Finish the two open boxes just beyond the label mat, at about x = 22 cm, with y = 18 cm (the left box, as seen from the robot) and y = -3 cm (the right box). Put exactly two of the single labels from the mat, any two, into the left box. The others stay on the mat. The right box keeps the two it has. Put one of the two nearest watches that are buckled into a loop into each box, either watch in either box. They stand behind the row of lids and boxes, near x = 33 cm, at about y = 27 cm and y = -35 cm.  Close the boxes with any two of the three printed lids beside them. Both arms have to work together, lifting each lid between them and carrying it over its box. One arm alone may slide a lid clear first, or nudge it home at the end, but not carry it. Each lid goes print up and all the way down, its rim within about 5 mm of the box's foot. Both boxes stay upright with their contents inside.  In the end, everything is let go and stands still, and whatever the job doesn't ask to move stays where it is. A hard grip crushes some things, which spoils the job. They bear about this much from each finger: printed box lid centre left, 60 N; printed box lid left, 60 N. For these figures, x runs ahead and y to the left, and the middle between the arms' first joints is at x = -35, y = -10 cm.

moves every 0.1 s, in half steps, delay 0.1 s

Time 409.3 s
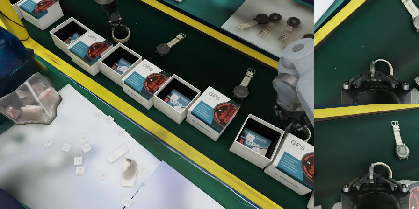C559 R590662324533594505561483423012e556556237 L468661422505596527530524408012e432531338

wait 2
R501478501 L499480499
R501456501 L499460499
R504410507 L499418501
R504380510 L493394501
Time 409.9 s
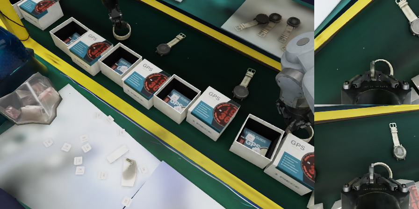C559 R590657324533594505561482423012e558554236 L469655421506596527529524408012e432526338

R466400525505496503490 L496412469
R427438532509492508490 L498446432
R386480537511488512490e504486499 L498488387
R376490541512488513490e500494503 L505502370
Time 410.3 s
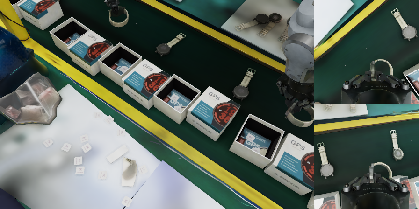C559 R581641328529595510564488424012e561547234 L469639415505596529530526408012e429507336

R367498540512486513490 L508510359
R361500543513486515490 L508510359e486446481
R360504541513486515490 L506528393e493480493
R362502540513488515490 L503550425
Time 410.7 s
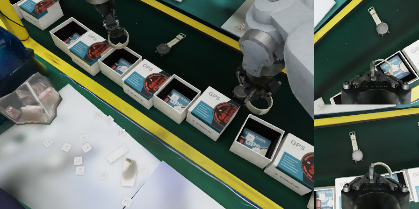C559 R556640337519596521571501429012e560548235 L471639391505596528530525408012e427496332

R363502539513488515490 L495568464
R364502540513486515490e476542518 L500574484
R364502540513486515490e472548520 L501562499
R360502538512488516490 L503548503
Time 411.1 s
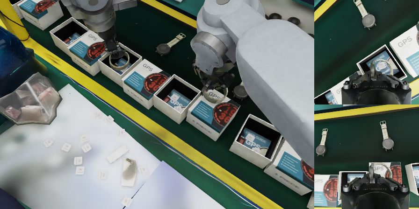C559 R530640345508595531576514436012e556553238 L470653384505596527530524408012e429502334

R391520530511490512490 L505530503
R424540522507494507490 L503520500e497520508
R466568506 L505506503e494510505
R489582499
